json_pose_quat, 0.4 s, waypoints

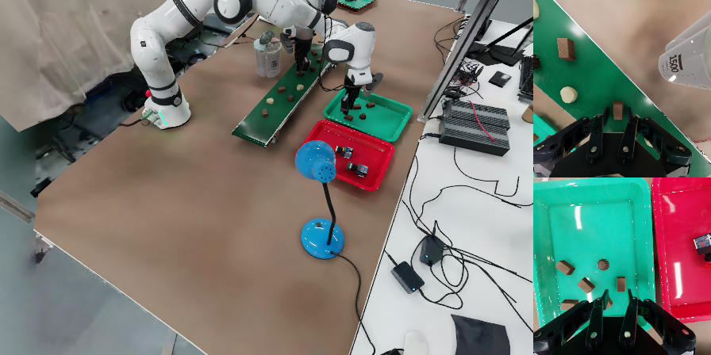R 684 -156 46, 6 -1 -100, -14 -99 0, 42. L 400 -50 81, -1 0 -100, -69 72 0, 42. Camera 851 -1154 861, -30 50 -81, 87 49 -2
{"right": {"position": [0.684, -0.156, 0.046], "rotation": [0.004, 0.997, -0.071, 0.032], "gripper": 0.042}, "left": {"position": [0.400, -0.050, 0.081], "rotation": [0.003, 0.375, -0.927, -0.001], "gripper": 0.042}}

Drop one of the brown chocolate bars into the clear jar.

{"right": {"rotation": [0.003, 0.997, -0.071, 0.033]}, "left": {"rotation": [0.003, 0.375, -0.927, -0.002], "gripper": 0.002}}
